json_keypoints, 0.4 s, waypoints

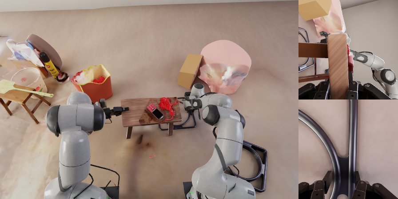R 680 -405 11, -3 -1 -100, 4 -100 1, 46. L 530 126 338, 17 -99 -1, -23 -5 97, 29. Camera -93 6 1365, 56 -3 -83, -6 -100 0
{"right": {"points": [683.0, -404.0, 130.9, 678.7, -372.1, 10.6, 681.1, -438.6, 11.3]}, "left": {"points": [509.0, 243.7, 339.0, 524.0, 124.3, 361.2, 535.0, 126.7, 313.9]}}

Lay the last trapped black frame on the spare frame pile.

{"right": {"points": [687.1, -403.8, 138.1, 685.0, -391.0, 18.1, 686.2, -417.3, 18.2]}, "left": {"points": [507.1, 239.0, 339.7, 524.3, 120.1, 347.6, 528.4, 121.1, 328.1]}}
